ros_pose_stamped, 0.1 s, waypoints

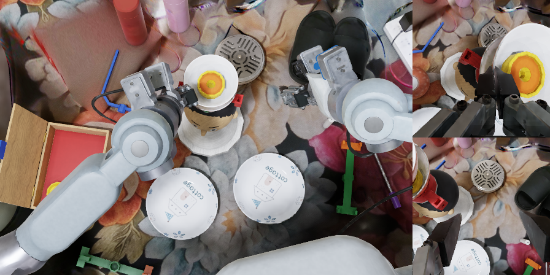R 408 -188 392, 48 13 -87, 26 -97 -1, 63. L 454 25 369, 49 -31 -82, 2 -93 37, 2. Camera 118 64 1436, 21 -5 -98, -24 -97 0
right_pose: {position: {x: 0.4081, y: -0.1881, z: 0.3921}, orientation: {x: -0.958, y: -0.124, z: -0.256, w: 0.036}}
right_gripper: {position: 0.0633}
left_pose: {position: {x: 0.4541, y: 0.0248, z: 0.3694}, orientation: {x: 0.951, y: 0.056, z: 0.245, w: 0.180}}
left_gripper: {position: 0.0024}

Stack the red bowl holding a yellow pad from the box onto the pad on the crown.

right_pose: {position: {x: 0.4080, y: -0.1877, z: 0.3921}, orientation: {x: -0.958, y: -0.123, z: -0.256, w: 0.036}}
right_gripper: {position: 0.0634}
left_pose: {position: {x: 0.4537, y: 0.0254, z: 0.3664}, orientation: {x: 0.951, y: 0.055, z: 0.244, w: 0.180}}
left_gripper: {position: 0.0000}
